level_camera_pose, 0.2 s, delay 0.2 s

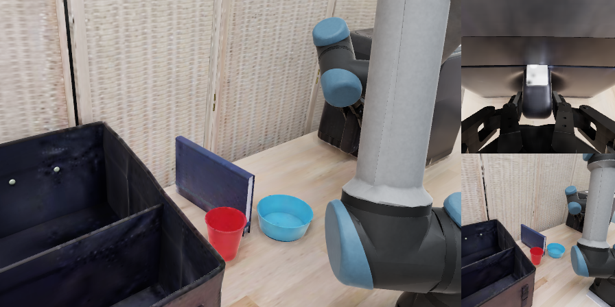R 354 435 1045, 45 82 36, 63 -1 -78, 36. Camera 567, 3 47 88, 100 -7 0
R588609511545582536563499422036

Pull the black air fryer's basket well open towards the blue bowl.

R587608510545582536563499422000
